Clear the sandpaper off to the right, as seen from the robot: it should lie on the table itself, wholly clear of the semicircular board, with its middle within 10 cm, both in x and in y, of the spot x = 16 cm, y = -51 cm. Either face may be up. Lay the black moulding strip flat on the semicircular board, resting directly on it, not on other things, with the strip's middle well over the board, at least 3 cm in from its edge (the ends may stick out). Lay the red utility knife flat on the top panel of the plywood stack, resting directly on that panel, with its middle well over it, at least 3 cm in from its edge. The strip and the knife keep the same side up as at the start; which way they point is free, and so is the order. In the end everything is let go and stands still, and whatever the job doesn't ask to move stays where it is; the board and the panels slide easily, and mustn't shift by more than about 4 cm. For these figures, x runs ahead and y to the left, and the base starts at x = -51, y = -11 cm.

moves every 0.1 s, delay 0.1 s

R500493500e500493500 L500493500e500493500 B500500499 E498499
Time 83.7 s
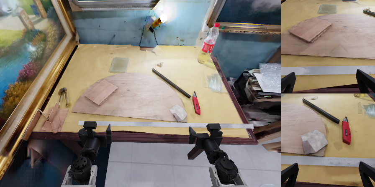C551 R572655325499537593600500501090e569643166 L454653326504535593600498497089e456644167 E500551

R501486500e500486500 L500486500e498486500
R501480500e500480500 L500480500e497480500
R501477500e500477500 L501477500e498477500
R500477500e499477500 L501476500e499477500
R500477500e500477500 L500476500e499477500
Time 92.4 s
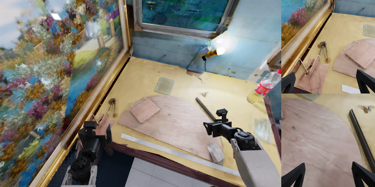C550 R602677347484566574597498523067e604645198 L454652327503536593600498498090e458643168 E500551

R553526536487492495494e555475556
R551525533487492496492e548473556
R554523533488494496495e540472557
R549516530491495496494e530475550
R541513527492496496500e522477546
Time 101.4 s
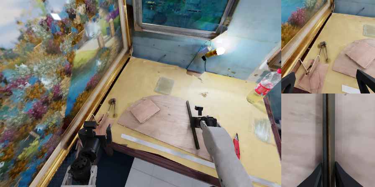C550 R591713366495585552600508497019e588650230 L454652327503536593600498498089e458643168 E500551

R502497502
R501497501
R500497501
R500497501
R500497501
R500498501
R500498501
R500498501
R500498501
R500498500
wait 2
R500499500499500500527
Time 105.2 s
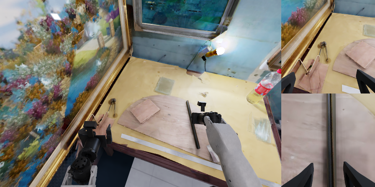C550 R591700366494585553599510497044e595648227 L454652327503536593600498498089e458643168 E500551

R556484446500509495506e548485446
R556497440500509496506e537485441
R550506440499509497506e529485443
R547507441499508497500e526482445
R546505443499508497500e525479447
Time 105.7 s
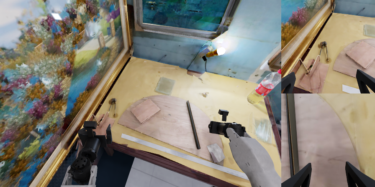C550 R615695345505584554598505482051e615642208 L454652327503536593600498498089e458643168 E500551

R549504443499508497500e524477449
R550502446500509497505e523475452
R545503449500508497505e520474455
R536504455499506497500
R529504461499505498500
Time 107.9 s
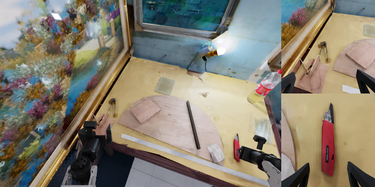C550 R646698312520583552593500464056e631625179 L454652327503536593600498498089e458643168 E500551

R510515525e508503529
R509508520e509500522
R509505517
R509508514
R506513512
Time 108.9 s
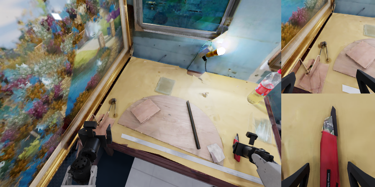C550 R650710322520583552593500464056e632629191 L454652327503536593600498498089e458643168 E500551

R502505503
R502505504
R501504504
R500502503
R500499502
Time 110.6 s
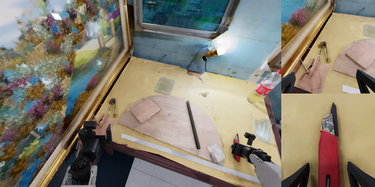C550 R650714322520583552593500464056e631630193 L454652327503536593600498498089e458643168 E500551

R500499500500501500460
R499499500500500500460
R500499500500500500470
R500498500500500500470
R500498500500500500470
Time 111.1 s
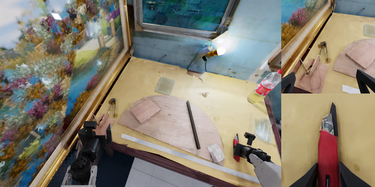C550 R650714323520583552593500464031e631630193 L454652327503536593600498498089e458643168 E500551

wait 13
R500488500
R500478500
R494464502
R490456505
R470463514500496500490
R453474522500493500490
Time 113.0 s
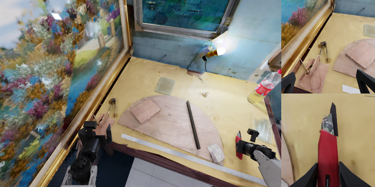C550 R647701323521583551593499464031e631629191 L454652327503536593600498498089e458643168 E500551

R439486529501492500490e498505522
R435490534502492501490e495508528
R436491535502491501490
R442488536502493500490
R441488538503493500490
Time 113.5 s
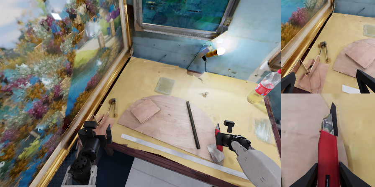C550 R618699335513584552597499477031e628633201 L454652327503536593600498498089e458643168 E500551

R434491536502492501490e485511538
R435494533501492501490e485508540
R441492535501493500490
R446489538502494499490
R437490538502493501490
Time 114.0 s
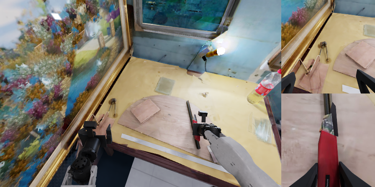C550 R586698349506584554600499491031e619640218 L454652327503536593600498498089e458643168 E500551

R432493534501492501490e475505544
R434493534501493501490e475502545
R438491536501493500490
R443489539502494500490
R437489537502493501490
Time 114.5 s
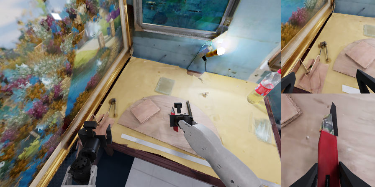C550 R555698363498584555600499504031e605643237 L454652327503536593600498498089e458643168 E500551

R432491534501492501490
R433493532500492501490e467490547
R435492533501492501490e468486548
R444491533502493501490
R457493532502494500490
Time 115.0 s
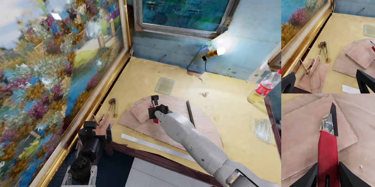C550 R523698376490584554598500519031e589641257 L454652327503536593600498498089e458643168 E500551

R467504521501497500490
R477515513
R488521505e491493512
R496523499e499494508
R501513502
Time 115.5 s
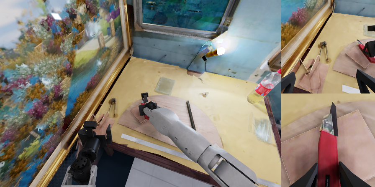C550 R509704382487583554597500523031e578638267 L454652327503536593600498498089e458643168 E500551

R507505507
R502499506
R500498503
R501498502
R501498502
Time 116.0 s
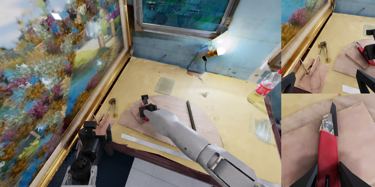C550 R511708383488583554597500522031e578637268 L454652327503536593600498498089e458643168 E500551

R501498502
R501498502
R501498502
R500498501
R500498500
R500498500
R500498500
R499498500
R499498500
R500498500
R500498500500499500524
R500498500500499500524
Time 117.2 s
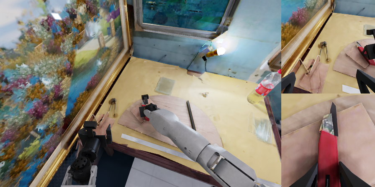C550 R511708384488583554597499522031e578637268 L454652327503536593600498498089e458643168 E500551

R500498501500500500521
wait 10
R500498499
R500498499
hold
R500498500
R499498500
hold
hold
hold
R500488500
R500477500
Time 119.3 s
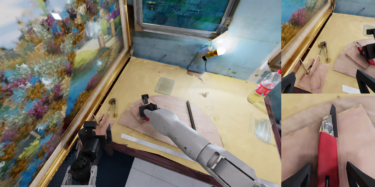C550 R511707384488583554597499522053e579637268 L454652327503536593600498498089e458643168 E500551

R502460497
R510450495
R531464482
R547482469500501500500e553501472
R560503457498502499500e562500464
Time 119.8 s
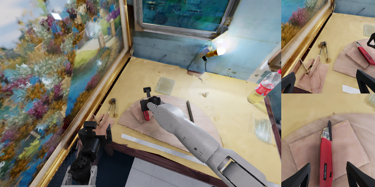C550 R515687381486582556597501523053e587638264 L454652327503536593600498498089e458643168 E500551

R566511454497503498500
R566509454498503499500e562493457
R562506456e560488459
R562504458499502499496e559482460
R563503456e558478458
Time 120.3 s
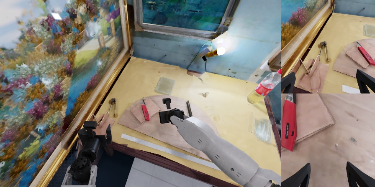C550 R543691362490584554598500519053e614636247 L454652327503536593600498498089e458643168 E500551

R565505454499502499500e558474457
R566506452e557469456
R566505451499502499500e555464456
R567504451498502499500e553459457
R568505450498502499500e551454457
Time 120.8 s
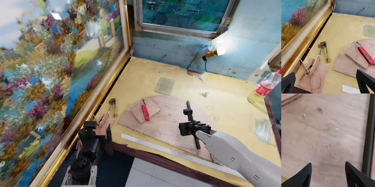C550 R569692344491584554599500515050e638625230 L454652327503536593600498498089e458643168 E500551

R569505449498502499500e549450459
R567506449498502499494e546446461
R547505463498501499494e531460474
R546504463e529457477
R529501476
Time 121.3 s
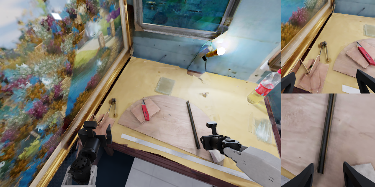C550 R596694327494585553599500512044e656607216 L454652327503536593600498498089e458643168 E500551

R531502472499501500500
R523501480
R531503472498501499500
R525501482
R529501478
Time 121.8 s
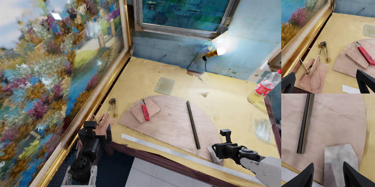C550 R610695317494585553599500510044e664592211 L454652327503536593600498498089e458643168 E500551

R535501474
R534502473498501499500
R532503476498501498500
R520500487
R512499492
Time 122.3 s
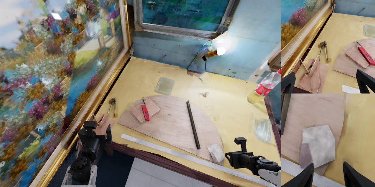C550 R623695307495585553600500509044e670577210 L454652327503536593600498498089e458643168 E500551

R507500494
R506499496
R504499497
R503499498
hold
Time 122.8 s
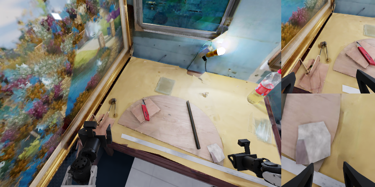C550 R626695305495585552600500509044e671574211 L454652327503536593600498498089e458643168 E500551

hold
hold
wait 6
R499504505
R499508510
R498515520
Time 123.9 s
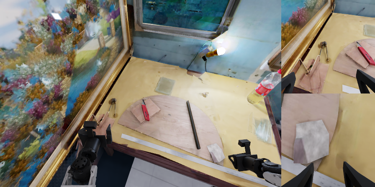C550 R627697305496586552600499509044e671575210 L454652327503536593600498498089e458643168 E500551

R494517525
R495511521
R494510514
R496512511500501500500
R500512512
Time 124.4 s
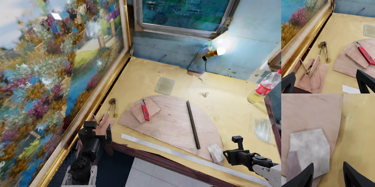C550 R626704313496585552600500509044e666589209 L454652327503536593600498498089e458643168 E500551

R496507510
R496506505
R497507504
R498507503
R497506502
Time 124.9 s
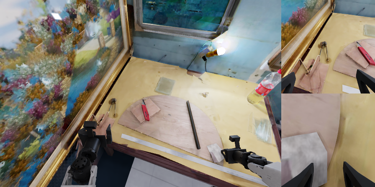C550 R626709316497585552600499508044e663595209 L454652327503536593600498498089e458643168 E500551

R497505502
R498505504
R497504504
R497502503
R497499502
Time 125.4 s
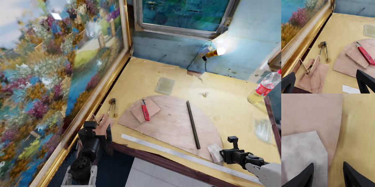C550 R626712316497585552600499508044e661598209 L454652327503536593600498498089e458643168 E500551

R497499501
R498499501
R497499501
R497499501
R498499501
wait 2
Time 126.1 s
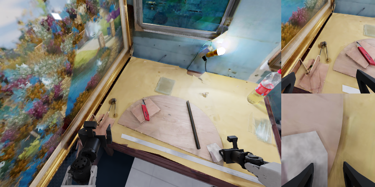C550 R626712317496585552600500508044e661599209 L454652327503536593600498498089e458643168 E500551

hold
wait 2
R500499499500500500460
R499499499500500500460
R502499499500500499472
R501498500500500500492
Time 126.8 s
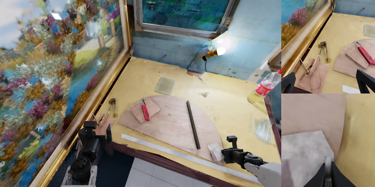C550 R625712317496585552600500508009e661599209 L454652327503536593600498498089e458643168 E500551

R501498501500500500492
R501498500500500500492
R501498500
R501498500
R500498501
R500498501
R500498500
R500498500
R500498500
R500498501
R500498501
R500498500
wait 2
R500498500
R504491500
R508484500
R520485498500501500492
R531487499500503500492
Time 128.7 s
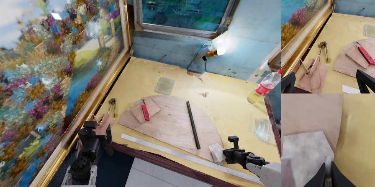C550 R627710316496585552600500508009e662596209 L454652327503536593600498498089e458643168 E500551

R540494497500504499492
R548500495499505499492
R551502494499506499492
R551500496500506499492
R550499497500505499492
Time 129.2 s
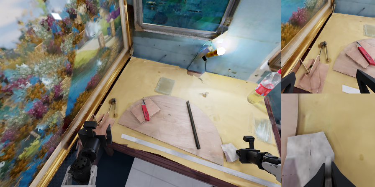C550 R647709315500586552600500500009e666589209 L454652327503536593600498498089e458643168 E500551

R550499496500505499492e502494496
R548499497500505500492e500497496
R544502494500506500492
R534506492499504500492
R526505495500503500492
